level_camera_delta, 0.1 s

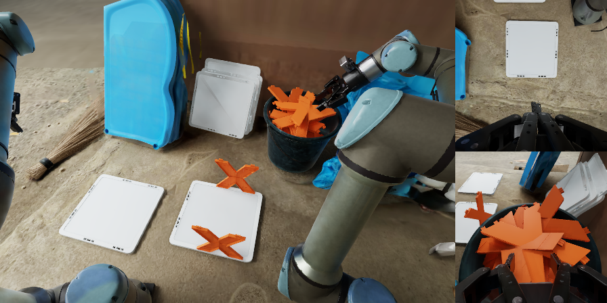R 341 559 749, -63 77 9, 14 0 99, 59. L -592 464 508, 0 100 0, -25 0 -97, 0. Camera 853, 0 74 67, 100 0 0

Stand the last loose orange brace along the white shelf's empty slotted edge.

R500503499501500501499 L500500500500500500499
